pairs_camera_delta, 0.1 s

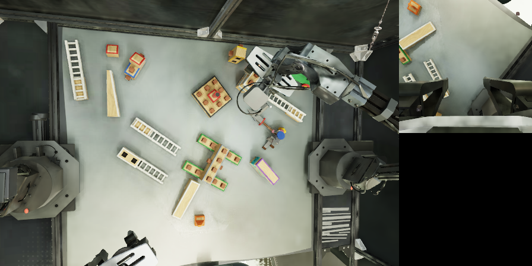R 166 -162 679, -24 -4 97, 78 59 21, 53. L -169 231 476, -22 1 97, -83 53 -19, 53. Camera 711, 24 3 -97

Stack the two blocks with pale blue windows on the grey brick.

R: position x=+2 y=-3 z=+12 rotation rx=+0.4 ry=-0.4 rz=+0.2 grip=+1 | L: position x=-49 y=-4 z=+7 rotation rx=-1.3 ry=-0.2 rz=+4.4 grip=+1
